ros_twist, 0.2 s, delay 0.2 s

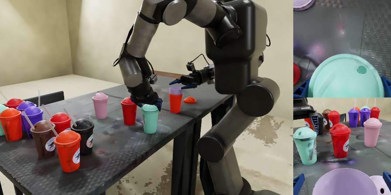R 279 0 157, 33 93 -14, 94 -33 0, 100. L 240 302 116, 14 -66 -74, -98 -21 0, 85. Camera -309 1040 459, 58 -75 -30, -79 -62 1

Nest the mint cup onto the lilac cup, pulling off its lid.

right_twist: {linear: {x: 0.000, y: 0.000, z: 0.000}, angular: {x: 0.00, y: 0.00, z: 0.00}}
right_gripper: {position: 0.101}
left_twist: {linear: {x: -0.001, y: 0.001, z: 0.200}, angular: {x: 0.00, y: 0.00, z: 0.00}}
left_gripper: {position: 0.044}
